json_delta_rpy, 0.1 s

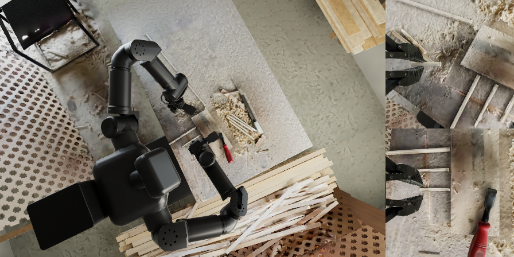R 261 30 48, -1 0 -100, 13 -99 0, 24. L 255 308 59, 0 0 -100, -83 -56 0, 10. Camera 211 -18 1404, 6 13 -99, 91 -42 0

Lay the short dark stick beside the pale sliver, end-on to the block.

{"right": {"position": {"x": 1.1, "y": -6.9, "z": 0.1}}, "left": {"position": {"x": -0.3, "y": -12.0, "z": -0.3}, "rotation": {"roll": 0.1, "pitch": 0.3, "yaw": 2.5}, "grip": 0.00}}
